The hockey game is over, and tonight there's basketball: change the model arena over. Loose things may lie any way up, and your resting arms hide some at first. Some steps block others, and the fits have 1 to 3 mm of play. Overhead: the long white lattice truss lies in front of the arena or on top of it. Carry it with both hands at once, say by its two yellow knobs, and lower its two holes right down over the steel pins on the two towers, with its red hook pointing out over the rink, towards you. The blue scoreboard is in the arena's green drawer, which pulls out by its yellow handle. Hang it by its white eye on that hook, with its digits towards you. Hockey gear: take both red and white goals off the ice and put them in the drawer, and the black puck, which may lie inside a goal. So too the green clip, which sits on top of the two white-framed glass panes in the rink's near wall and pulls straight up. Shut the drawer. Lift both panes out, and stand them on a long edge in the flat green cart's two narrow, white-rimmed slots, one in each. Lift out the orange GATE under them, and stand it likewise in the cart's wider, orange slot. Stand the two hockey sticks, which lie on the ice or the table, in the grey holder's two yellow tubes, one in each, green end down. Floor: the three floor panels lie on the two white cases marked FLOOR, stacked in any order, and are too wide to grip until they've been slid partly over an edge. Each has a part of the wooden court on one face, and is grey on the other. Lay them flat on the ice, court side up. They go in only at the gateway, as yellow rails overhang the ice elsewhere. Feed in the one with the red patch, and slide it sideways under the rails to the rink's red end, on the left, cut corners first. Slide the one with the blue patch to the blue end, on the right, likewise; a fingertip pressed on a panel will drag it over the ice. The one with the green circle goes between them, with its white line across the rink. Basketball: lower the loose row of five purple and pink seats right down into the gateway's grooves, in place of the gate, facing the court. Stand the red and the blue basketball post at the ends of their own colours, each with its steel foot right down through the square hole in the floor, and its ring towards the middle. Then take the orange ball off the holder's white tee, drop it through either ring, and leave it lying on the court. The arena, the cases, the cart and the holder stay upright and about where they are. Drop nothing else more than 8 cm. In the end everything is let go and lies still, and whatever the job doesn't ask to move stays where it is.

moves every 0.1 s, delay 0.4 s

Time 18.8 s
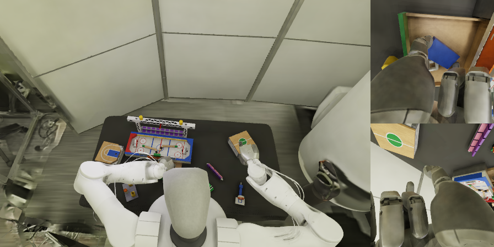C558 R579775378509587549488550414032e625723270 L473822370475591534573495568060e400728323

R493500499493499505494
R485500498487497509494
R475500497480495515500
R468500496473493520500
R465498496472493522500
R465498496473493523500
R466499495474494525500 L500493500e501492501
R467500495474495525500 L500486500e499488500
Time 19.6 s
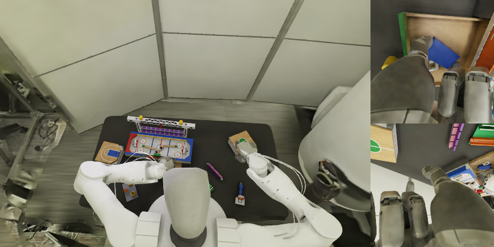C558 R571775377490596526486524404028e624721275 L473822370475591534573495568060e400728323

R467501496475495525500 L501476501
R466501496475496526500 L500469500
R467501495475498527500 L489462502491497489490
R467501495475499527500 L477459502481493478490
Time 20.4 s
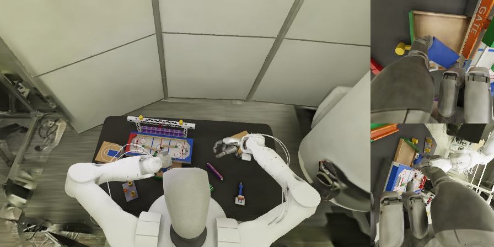C558 R543774373428552453514446417028e615724300 L470806370485596523571494571060e393720316

R469502494477505527500 L498469503477492473490
R470501495477506527500 L505473502477492473490
R470501495476508527500 L515478501477492473490
R470502495476509527500 L522481501477492473490
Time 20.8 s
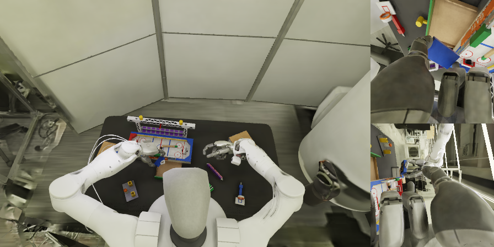C558 R529774371416499446539430440028e608733308 L461789372526596490558493581060e385719304

R470502495476510526500 L531484501477493472490
R470501495476511525500 L537487501477493473490
R471501495475513524500 L543490500477493473490
R471501495475513523500 L546492500478493473490
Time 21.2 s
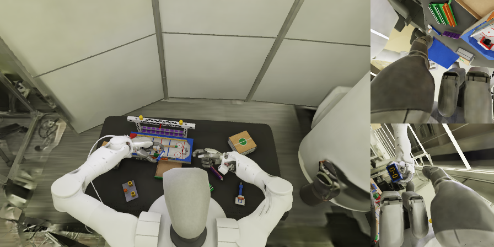C558 R516774369422448465562433460028e602744311 L465777373565569467545500589060e386721306

R471501495475514522500 L535496500484495481490e511529508
R471501495475514521500 L523498499489497488490e507525502
R479501496482510515500e482532484 L511499500494498494490
R487501497488507509500e488528481 L503500500
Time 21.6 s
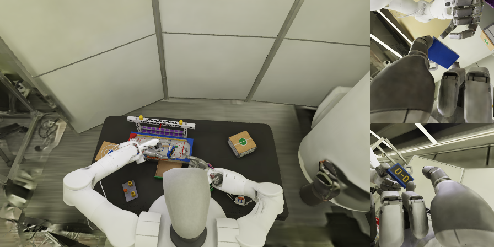C558 R503775366444417504579446470028e596756309 L481772374589522461537513592060e391728313

R495502499493504505500
Le499505497
Le499505497
hold
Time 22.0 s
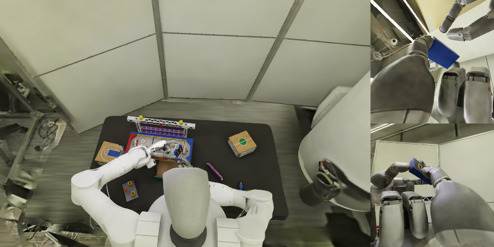C558 R493774365470413539586458471028e589767305 L489771375593502463536520591060e394736315

hold
hold
R499494503501501500500
R497488506502502500500
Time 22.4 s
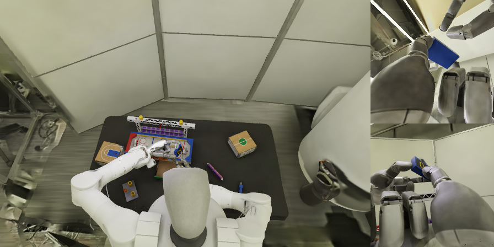C558 R492775364473414543586459471028e588770303 L489771375593502463536520591060e394737314

R495483509
R494480510e497507494
R496486506e497511488
R498496502
R499499501
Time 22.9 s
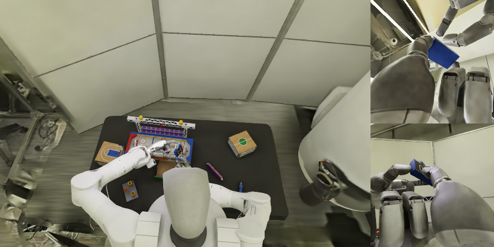C558 R491771366474413542586459468028e587770304 L489771375593502463536520591060e394737314

hold
hold
hold
R500500500501500500473
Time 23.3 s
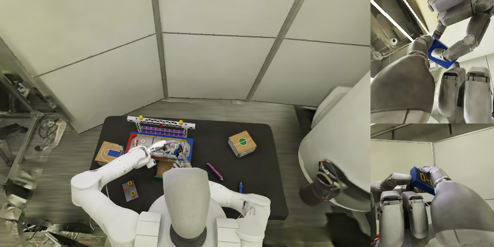C558 R490767368474413542586460468028e586772302 L489771375593502463536520591060e394737314

R500500500501500500473
R499499499500500500492
R500499499500500500492
R500499500500500500492
hold
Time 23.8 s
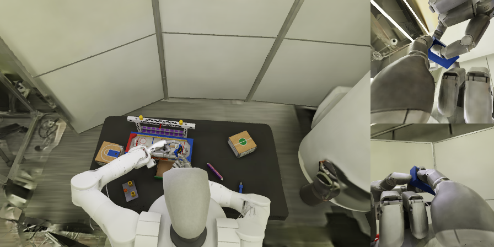C558 R490767369474413541586460468011e586772302 L489771375593502463536520591060e394737314

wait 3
L500500500500500500519
L500500500500500500519
L500500500500500500517
hold
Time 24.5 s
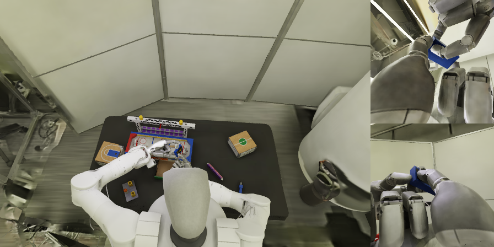C558 R490767369474413542586459468011e586772302 L489771375593502463536519591059e394737314

hold
hold
hold
R500490500 L493500503
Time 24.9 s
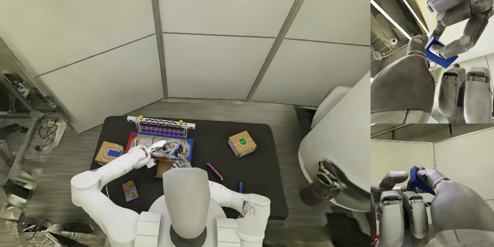C558 R490766369474413541586459468011e586772302 L489771375593502463536519591073e394737314

R500479500 L485499507
R502480495504499493492 L473501514498499505500
R503485489508498486492e519492491 L463502520495498510500e491497490
R505505484513496476492e525489487 L463505523490497518500e489492489
R507523480516495469492 L467509523486497526500
R509528485518495467492 L489507517487497528500
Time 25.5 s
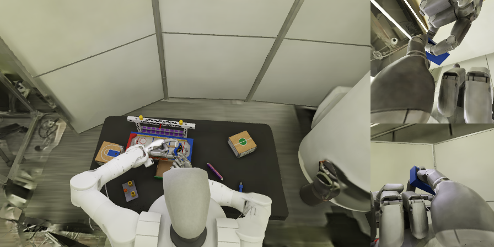C558 R490761368472413540585459468011e589771302 L484771377593503463536521591073e393736313

R509527490518494468492 L509507510488497529500
R508527499518494468492 L531505503488498528500
R508527506518495468492 L546503499489499528500
R509526514518495468492 L538501497493500520500
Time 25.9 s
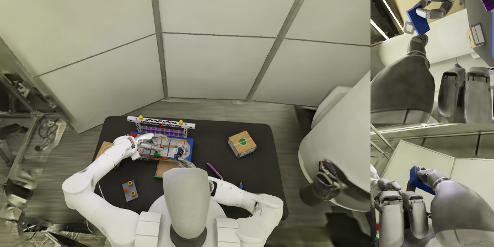C558 R491763361444420522571440463011e598765299 L471774385591521464525542587073e390732310

R509526520518494467492 L526499497497500512500
R508524527518494468492 L512500498499500506500
R507524531518495469492 L504500499e504489504
R505517524513496478492 Le503488503
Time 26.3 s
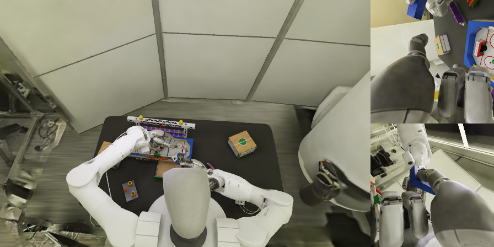C558 R494775360412453496542426448011e605755301 L482777388577551460498563577073e395726318

R503510516508497486492
R501505507504499493492
R500500502
hold
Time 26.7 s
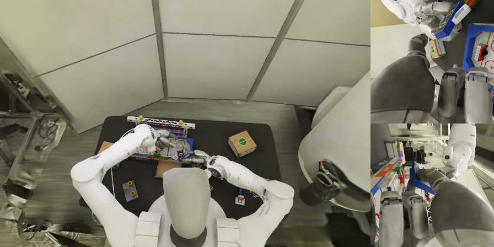C558 R498787371402507480510431428011e604746308 L488777387571557458492565576073e399723322

hold
hold
L500500500500500500460
L500500500500500500460
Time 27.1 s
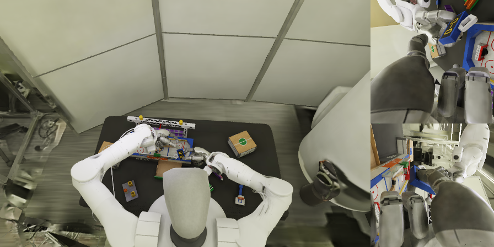C558 R498789374404516479505435425011e602744311 L488777387571557459492565576073e399721322

L500500500500500500476
hold
hold
hold
hold
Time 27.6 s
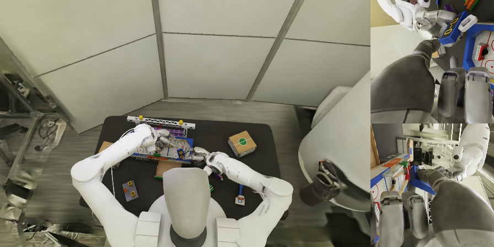C558 R498789374404517479505435425011e603744311 L488777387571557459492565576031e399721322

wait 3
L505503496499499500500
L510506492499498500500
L513510490
L515512489e506495505
L510508493e506491505
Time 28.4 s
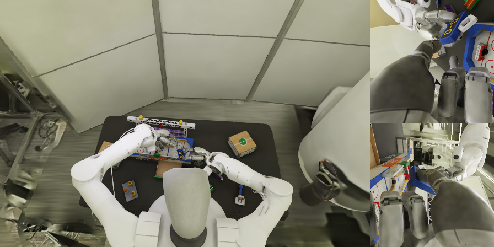C558 R498789374404517479505435425011e603744311 L488777387571557459492565576027e399721322

L504503497
L501501499
hold
hold
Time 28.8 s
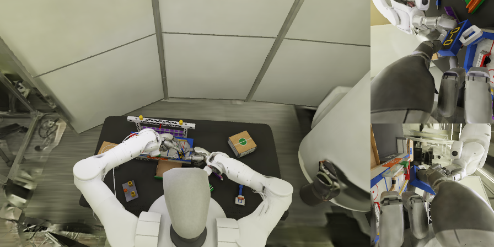C558 R498789374404517479505435425011e603744311 L494781383572557459490566575027e401721324

hold
L500501500499500500474
L500500500499500500474
L500500500500500500490
L500500500500500500490
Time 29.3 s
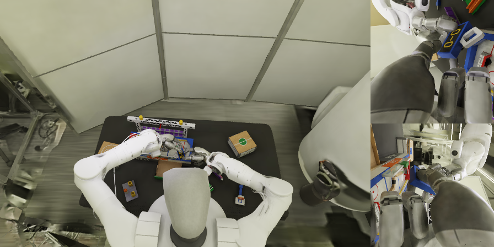C558 R498789374404517479505435425011e603744311 L494781382572557460490565575027e401720324

L500500500500500500490
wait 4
R500500500500500500519
R500500500500500500519
R500500500500500500513
hold
hold
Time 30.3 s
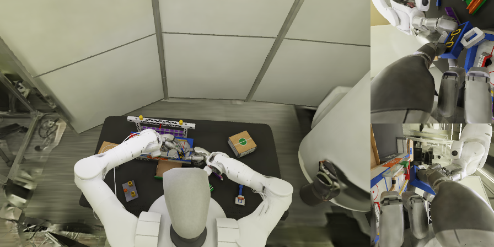C558 R498789374404517479505435425011e603744311 L495781382572557459490566575012e401720324

hold
hold
R509499502 L497501503504504506490
R519497504 L493502506507508512490
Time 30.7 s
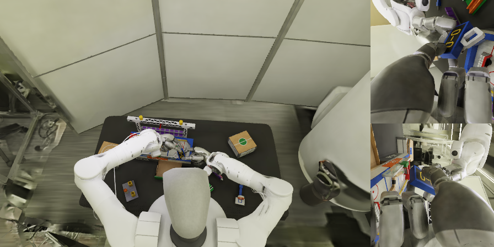C558 R498789374404517479505435425025e603744310 L495781382572557459490566575012e402720325

R536494505506500491500 L489501511511513519490
R549492504511500482500 L486502515514517525490e524470513
R556490503516501474500 L486502516515518527490e528466512
R557490502520501469500 L486501515516518527490
R557489502521501468500 L486502515516518527490
R557489501520501468500 L485502515515518527490
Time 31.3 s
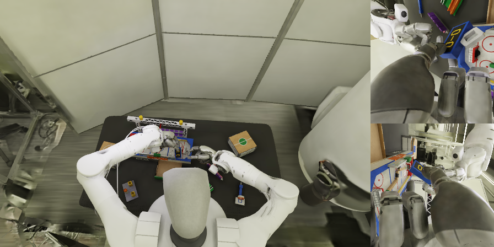C558 R509787376406527480499439421025e608739306 L491782386550576458489554584012e406715327

R557489502520501468500 L485502515515518527490e532473505
R556490501521501467500 L485503516515518526490e534472503
R556490500521501467500 L486502516516519526490
R557490500520501468500 L486502514515519527490
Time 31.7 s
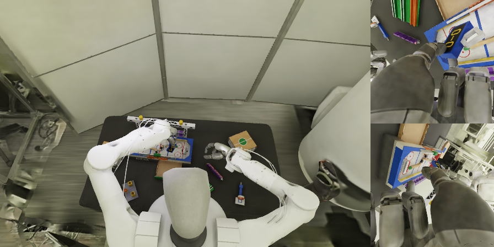C558 R533783377428569495478471407025e618728295 L484783392503596471496529596012e417704332

R556491501520501469500 L485502515515518527490
R554491500520501469500 L485503515515518527490
R540494499514501477500 L485503514515518527490e534491500
R526497499508501485500 L486502514515518526490e533494500
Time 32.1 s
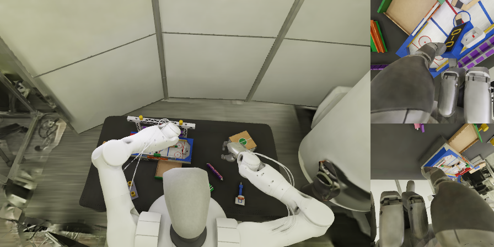C558 R558779378470592524474516405025e623723282 L478784399459591498516509598012e430695334

R512499500504500493500 L490501511511513519490
R503500500 L493502507507508512490
L497500504504504506490
hold
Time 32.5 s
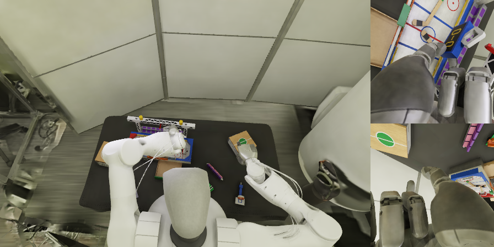C558 R577776378505588547486548413025e625723271 L471786405430565531540500591012e441692334

hold
hold
L500500502
L501501504
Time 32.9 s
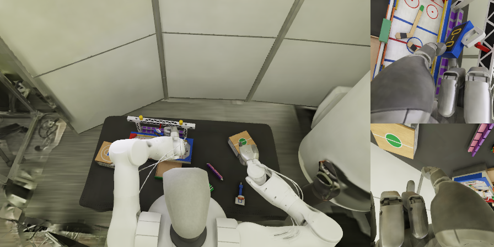C558 R579775378508587549488550414025e625723270 L469786407425550544550499587012e447693335

L503502507
L504502510
L503502510
L502503510e497511505
L502503511e495512505
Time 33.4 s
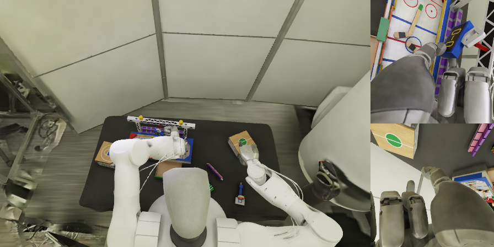C558 R579775378508587549488550414025e625723270 L469786409425550544550499587012e447694335

L501503510
L501503506
L501504502
L500502501
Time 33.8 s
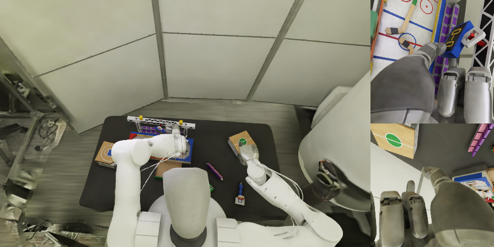C558 R579775378508587549488550414025e625723270 L471787413425550544550499587012e448697337

Le496504501
Le495503501
hold
hold
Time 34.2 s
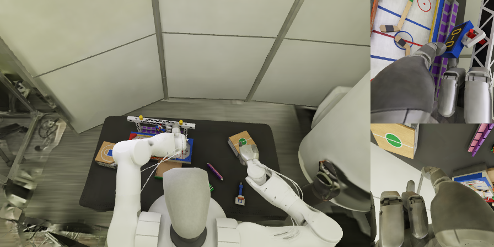C558 R579775378508587549488550414025e625723270 L471788415425550544550499587012e448699337

hold
L500500500499500500517
L500500500499499500517
L500500500500499500513
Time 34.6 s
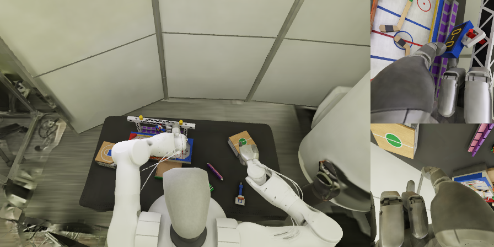C558 R579775378508587549488550414025e625723270 L471788415425550544550499587012e447700338

hold
hold
hold
hold
R488504502496499504500 L507496496
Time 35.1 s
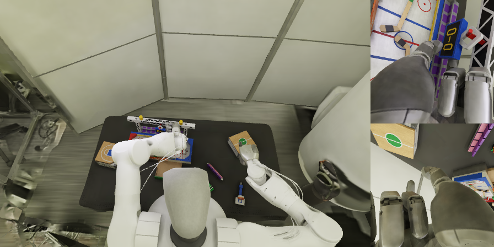C558 R579775378508587549488550414025e625723270 L471788415425550543549500587024e447700338

R475509503492497508500 L514491491
R457514505489495511500 L515484480
R445517507486494514500 L512479471
R440516507487495513500 L504474480498500496500
R439514506489495511500 L498472491496499492500e476481490
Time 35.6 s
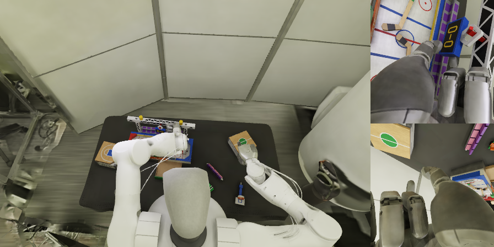C558 R577776379506588547487548413025e625723271 L472788415425550543549500587024e447700338

R439513505490495510500 L491496492491497480500e459494493
R438511504491496510500 L487520489487495470500
R438510504492497509500 L479521489488492466500
R438509504492497508500 L473515490491491465500
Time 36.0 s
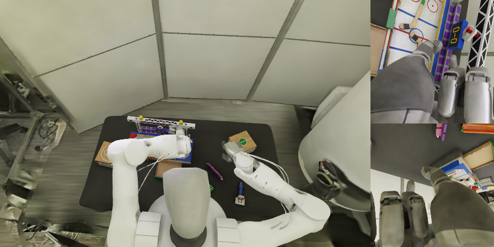C558 R556783381486595530486528405025e621724287 L477780406426552542549500587024e445692334

R437509503492497507500 L459508493496488466500
R437508502493497507500 L447503495500486467500
R437508502494497507500e461504534 L439500495504486473500
R437508503494497506500e458502532 L435498494506487479500
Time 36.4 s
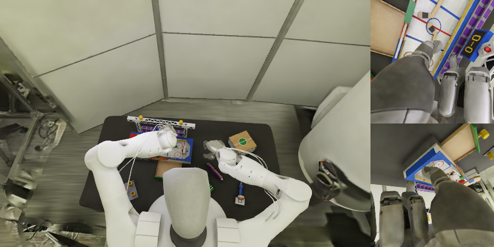C558 R530788383471595515489512401025e612728304 L472782401451583528542494591024e424693330

R436506503494496506500 L436496492507488485500
R436507501494497507500 L436496490508488489500
R438507501494497506500 L438495487509489493500
R439507502494497506500e449502518 L438494484509490495500
